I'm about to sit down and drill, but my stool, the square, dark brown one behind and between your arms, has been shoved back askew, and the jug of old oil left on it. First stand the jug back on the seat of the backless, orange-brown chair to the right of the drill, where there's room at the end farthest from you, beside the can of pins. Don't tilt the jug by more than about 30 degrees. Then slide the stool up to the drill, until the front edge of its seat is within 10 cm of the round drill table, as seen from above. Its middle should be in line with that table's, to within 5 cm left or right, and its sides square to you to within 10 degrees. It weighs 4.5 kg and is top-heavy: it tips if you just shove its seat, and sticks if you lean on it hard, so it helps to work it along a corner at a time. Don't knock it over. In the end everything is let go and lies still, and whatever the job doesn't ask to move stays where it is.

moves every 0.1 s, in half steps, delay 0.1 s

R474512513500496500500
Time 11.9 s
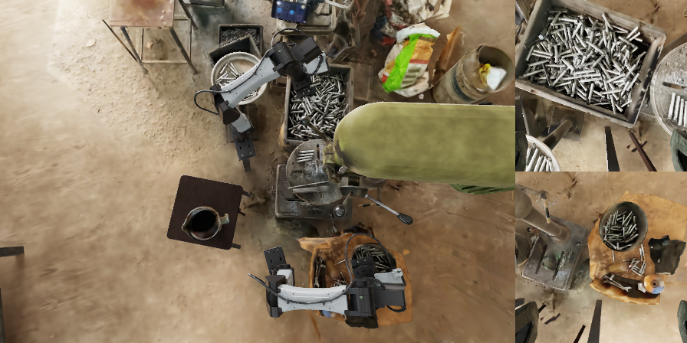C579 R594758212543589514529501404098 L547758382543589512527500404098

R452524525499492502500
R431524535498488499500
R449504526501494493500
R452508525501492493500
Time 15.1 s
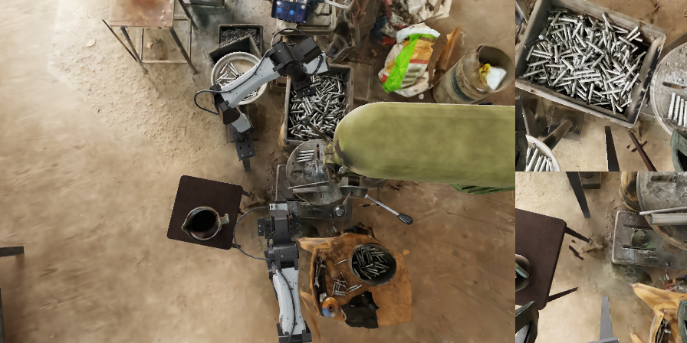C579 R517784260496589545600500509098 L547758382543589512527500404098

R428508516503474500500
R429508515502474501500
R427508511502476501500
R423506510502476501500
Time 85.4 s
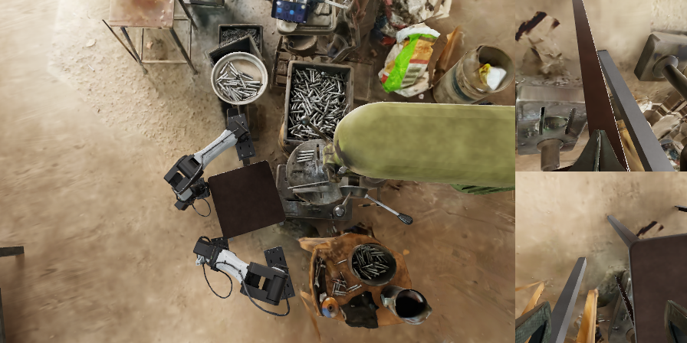C579 R462838224492600498483500598080 L435895306524592531472476593000

L586486546514500473500
L500500500500500500500
hold
L506500505
L512500504
L512500504
L512500504
L512500504
L511500506
L509500505
L508500506
L508500506
L508500506
L508500506
L508500506
L508500506
L508500506
L506500505
L505500504
hold
L485486496508498506500
L466472491514494514500
L468430495514494514500
L467398486506494515500
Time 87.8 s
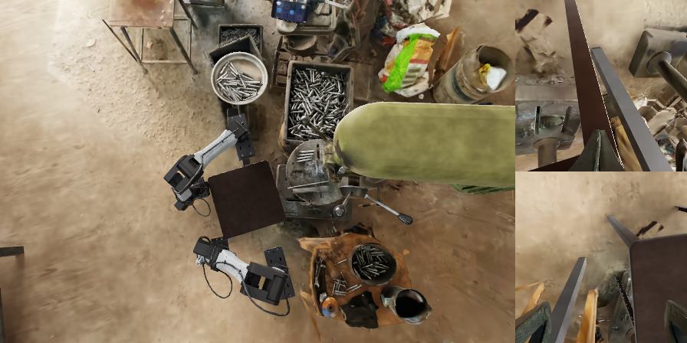C579 R462838224492600498483500598080 L435893308524590536472471592000

L472366475494496513524
L476358466484496513524
L485362455469496513540
L487366443456496516540
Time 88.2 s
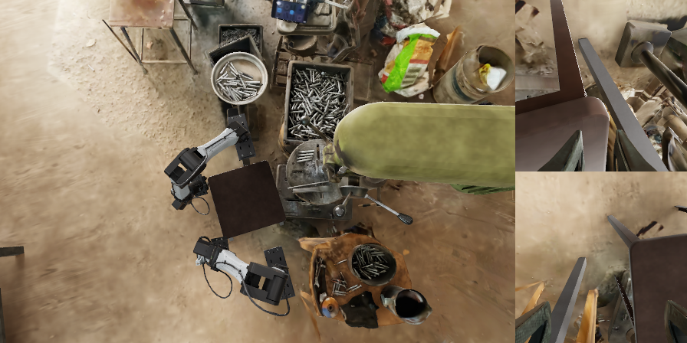C579 R462838224492600498483500598080 L436874309524589539472468591030

L483404448463494514540
L476446453473494511524
L476478466484494510510
L479486472490494510500
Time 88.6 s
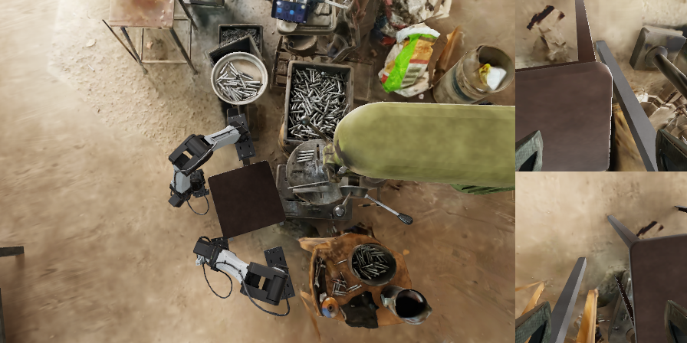C579 R462838224492600498483500598080 L437862306522594527473479594078

L473484470488496511500
L473484470488496511500
L471484472490496512500
L476486476491496511500
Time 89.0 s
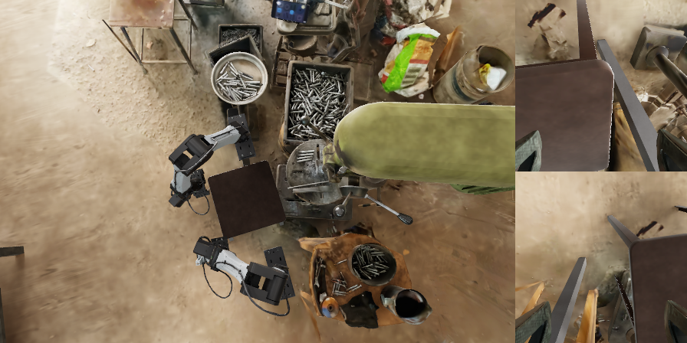C579 R462838224492600498483500598080 L437861305522594526472481594079

L481490482494498508500
L486494489
L491496492
L493498497
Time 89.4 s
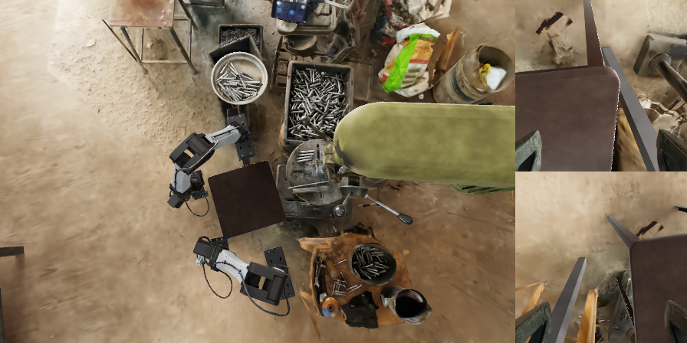C579 R462838224492600498483500598080 L435860303519595523471483594079

L494498498
L496500499
hold
hold
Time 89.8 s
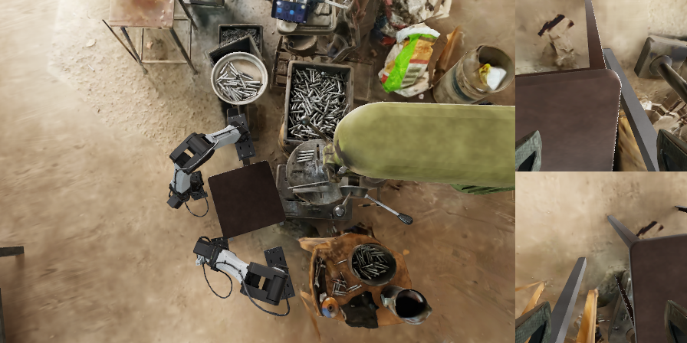C579 R462838224492600498483500598080 L435860302519596523471483594079

hold
hold
hold
hold
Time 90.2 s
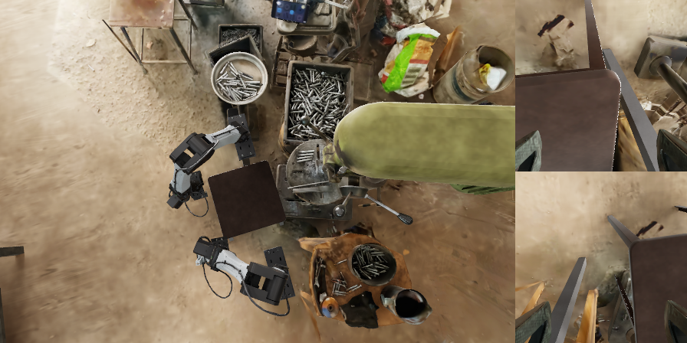C579 R462838224492600498483500598080 L435860302518596523471483594079

hold
hold
hold
hold
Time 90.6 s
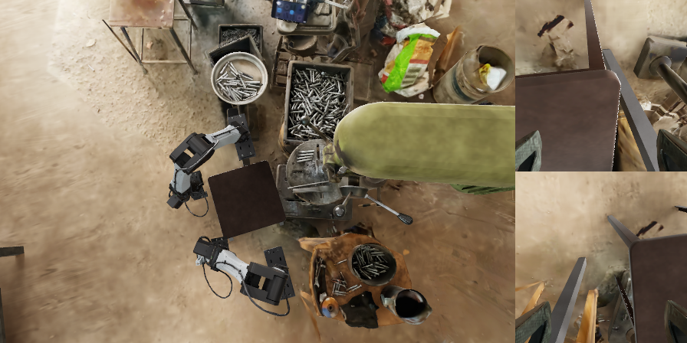C579 R462838224492600498483500598080 L435860302518596523471483594079

hold
hold
hold
hold
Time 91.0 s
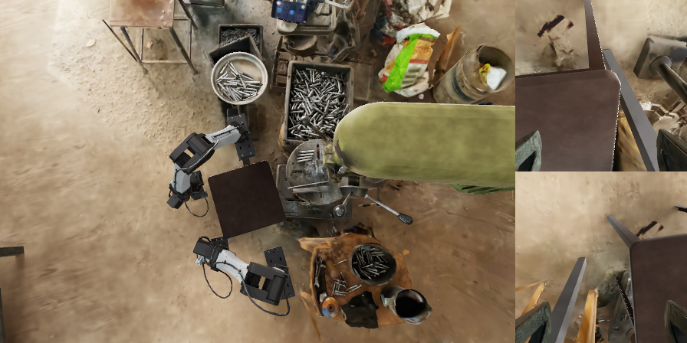C579 R462838224492600498483500598080 L435860302518596523471483594079

done
